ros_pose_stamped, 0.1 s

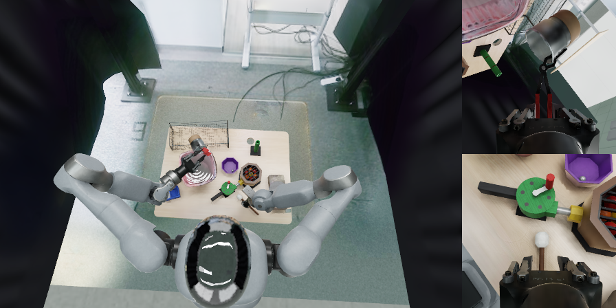R 287 -97 52, 19 21 -96, 77 -64 1, 43. L 456 132 324, 77 -62 -17, 58 56 59, 28. Camera 13 -20 1427, 37 1 -93, 5 -100 1
right_pose: {position: {x: 0.2871, y: -0.0972, z: 0.0523}, orientation: {x: -0.895, y: -0.422, z: -0.134, w: 0.056}}
right_gripper: {position: 0.0434}
left_pose: {position: {x: 0.4564, y: 0.1315, z: 0.3238}, orientation: {x: 0.468, y: 0.607, z: -0.012, w: 0.642}}
left_gripper: {position: 0.0282}

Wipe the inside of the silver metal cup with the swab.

right_pose: {position: {x: 0.2601, y: -0.1222, z: 0.0479}, orientation: {x: -0.886, y: -0.412, z: -0.194, w: 0.088}}
right_gripper: {position: 0.0378}
left_pose: {position: {x: 0.4566, y: 0.1316, z: 0.3240}, orientation: {x: 0.468, y: 0.607, z: -0.012, w: 0.642}}
left_gripper: {position: 0.0000}
